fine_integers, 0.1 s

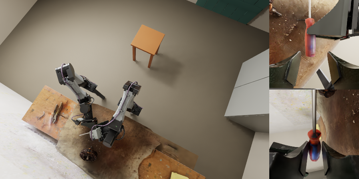R 285 93 229, 81 55 -20, -18 -8 -98, 30. L 249 141 263, 39 -66 -64, -75 -63 19, 61. Camera 99 328 1278, -21 -11 -97, -45 89 0
28453,9348,22914,-15948,8766,-6767,2981,24948,14148,26306,22677,-9403,9272,6117

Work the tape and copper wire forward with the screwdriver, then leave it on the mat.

28451,9346,22900,-15953,8768,-6767,0,25852,14157,25222,22841,-9250,9621,5554
